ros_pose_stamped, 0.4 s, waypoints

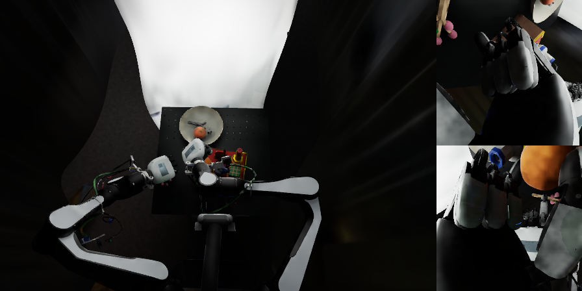R 400 62 135, -5 7 -100, -90 -43 2, 43, tips 40 105 69, 43 39 79, 23 76 1, 39 72 -12, 53 71 -25. L 366 237 51, -21 -14 -97, 56 -83 0, 59, tips 32 -114 78, 35 -33 87, 15 -76 10, 30 -76 -4, 44 -76 -15. Camera 64 6 1184, 37 0 -93, 3 -100 1
right_pose: {position: {x: 0.3999, y: 0.0617, z: 0.1348}, orientation: {x: -0.846, y: 0.532, z: 0.043, w: 0.017}}
right_gripper: {position: 0.0428}
right_thumb: {thumb_x: 0.0399, thumb_y: 0.1045, thumb_z: 0.0693}
right_index: {index_x: 0.0432, index_y: 0.0390, index_z: 0.0790}
right_middle: {middle_x: 0.0231, middle_y: 0.0758, middle_z: 0.0005}
right_ring: {ring_x: 0.0388, ring_y: 0.0722, ring_z: -0.0118}
right_little: {little_x: 0.0532, little_y: 0.0711, little_z: -0.0249}
left_pose: {position: {x: 0.3657, y: 0.2369, z: 0.0507}, orientation: {x: 0.949, y: 0.290, z: -0.122, w: 0.036}}
left_gripper: {position: 0.0588}
left_thumb: {thumb_x: 0.0317, thumb_y: -0.1144, thumb_z: 0.0777}
left_index: {index_x: 0.0351, index_y: -0.0327, index_z: 0.0870}
left_middle: {middle_x: 0.0148, middle_y: -0.0764, middle_z: 0.0099}
left_ring: {ring_x: 0.0304, ring_y: -0.0762, ring_z: -0.0038}
left_little: {little_x: 0.0439, little_y: -0.0764, little_z: -0.0148}

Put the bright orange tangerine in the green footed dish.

right_pose: {position: {x: 0.4016, y: 0.0649, z: 0.1424}, orientation: {x: -0.846, y: 0.531, z: 0.039, w: 0.025}}
right_gripper: {position: 0.0733}
right_thumb: {thumb_x: 0.0388, thumb_y: 0.1151, thumb_z: 0.0701}
right_index: {index_x: 0.0422, index_y: 0.0292, index_z: 0.0809}
left_pose: {position: {x: 0.3577, y: 0.2311, z: 0.0159}, orientation: {x: 0.948, y: 0.290, z: -0.129, w: 0.034}}
left_gripper: {position: 0.0538}
left_thumb: {thumb_x: 0.0316, thumb_y: -0.1147, thumb_z: 0.0777}
left_index: {index_x: 0.0351, index_y: -0.0326, index_z: 0.0870}
